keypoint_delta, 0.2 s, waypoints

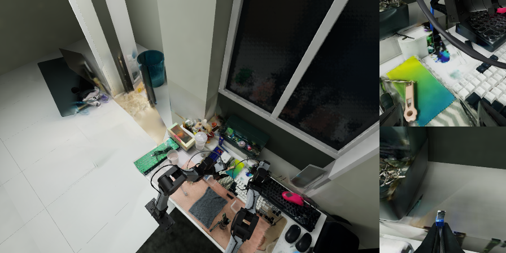R 490 1202 541, 47 35 81, 87 1 -50, 5. L 240 1192 497, 92 37 14, 15 0 -99, 64. Camera 1301, 0 81 59, 100 0 0

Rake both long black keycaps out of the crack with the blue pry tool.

R503512499506501497498501502 L500500500499501504500500495
